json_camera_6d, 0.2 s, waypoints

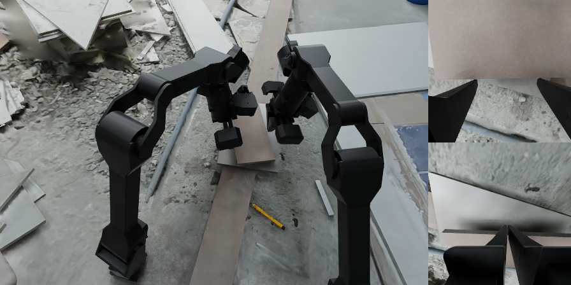R 153 -40 816, -23 55 80, 14 83 -54, 2. L 36 -27 805, 19 55 81, 14 80 -58, 86. Camera 716, 0 -59 -81
{"right": {"position": [0.153, -0.040, 0.816], "rotation": [0.963, 0.015, 0.269, 0.137, 0.834, -0.535], "gripper": 0.002}, "left": {"position": [0.036, -0.027, 0.805], "rotation": [0.973, -0.219, -0.074, 0.137, 0.803, -0.580], "gripper": 0.086}}

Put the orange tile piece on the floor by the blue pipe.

{"right": {"position": [0.146, -0.040, 0.814], "rotation": [0.956, 0.017, 0.294, 0.149, 0.834, -0.532], "gripper": 0.002}, "left": {"position": [0.040, -0.028, 0.803], "rotation": [0.970, -0.222, -0.100, 0.126, 0.807, -0.577], "gripper": 0.086}}
